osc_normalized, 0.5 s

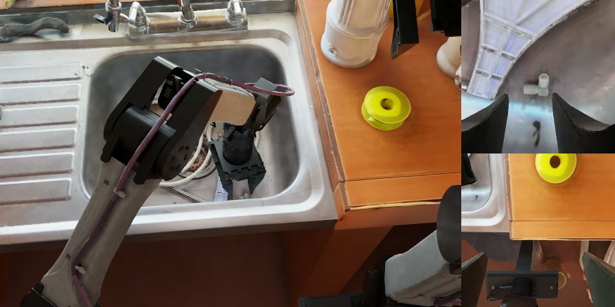R 271 -278 265, 46 1 -89, 0 -100 -1, 87. L 303 -50 -175, -1 4 -100, 21 -98 -4, 40. Camera -117 4 701, 50 -4 -87, -8 -100 0

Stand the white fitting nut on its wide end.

[0.000, 0.000, 0.000, 0.000, 0.000, 0.000, -1.00, 0.001, -0.003, 0.000, -0.001, 0.000, -0.004, 0.08]
